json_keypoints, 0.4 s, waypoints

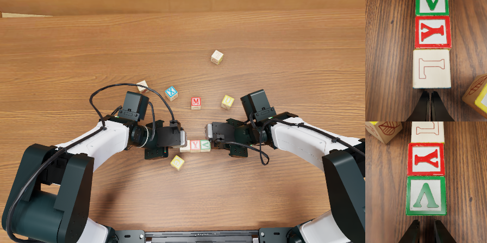R 266 -51 20, 0 64 -77, 100 0 0, 11. L 264 70 21, 0 -64 -76, -100 -1 0, 1. Camera 68 36 788, 33 1 -94, -2 -100 -2
{"right": {"points": [265.8, -128.6, 112.3, 250.5, -51.4, 20.4, 281.4, -51.4, 20.5]}, "left": {"points": [263.8, 147.2, 112.9, 253.6, 69.8, 21.1, 275.1, 70.0, 21.1]}}

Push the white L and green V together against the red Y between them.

{"right": {"points": [260.6, -124.1, 113.1, 245.4, -46.8, 21.3, 275.7, -46.7, 21.4]}, "left": {"points": [257.9, 142.8, 113.6, 247.4, 65.4, 21.8, 269.6, 65.5, 21.8]}}
